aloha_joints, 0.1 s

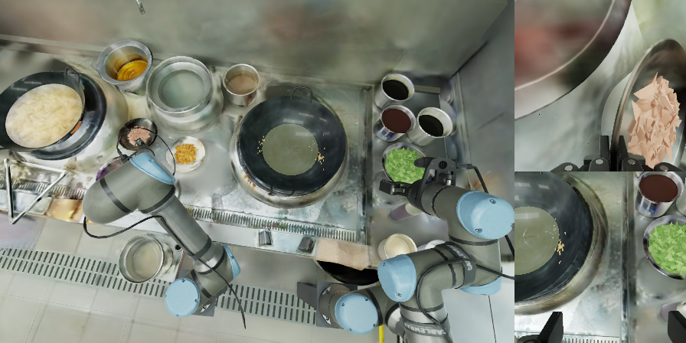R joints -73 -54 -111 -79 83 16, 370 -344 483, 48 0 -88, -1 -100 0, 88. L joints -47 -134 -115 23 84 -85, 616 636 47, 58 42 -70, 57 41 72, 8. Camera 109 45 1207, 34 3 -94, 8 -100 0
[-0.820, -2.333, -2.009, 0.408, 1.463, -1.487, 0.09, -1.277, -0.938, -1.929, -1.379, 1.446, 0.272, 1.00]

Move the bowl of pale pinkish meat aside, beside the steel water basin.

[-0.820, -2.341, -2.008, 0.415, 1.463, -1.487, 0.00, -1.277, -0.938, -1.929, -1.379, 1.446, 0.272, 1.00]
